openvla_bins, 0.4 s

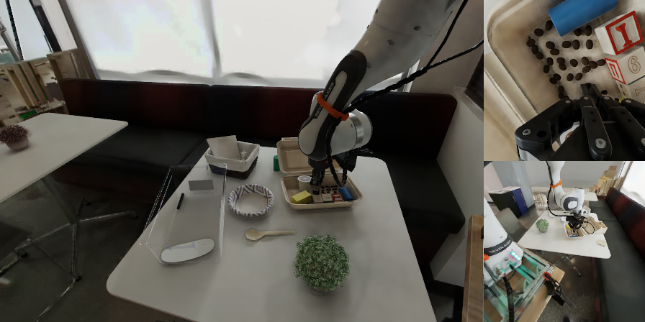R 255 101 828, 8 82 56, -45 54 -72, 8. Camera 580, -6 -83 -56

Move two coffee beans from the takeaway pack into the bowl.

126 112 117 128 128 128 0
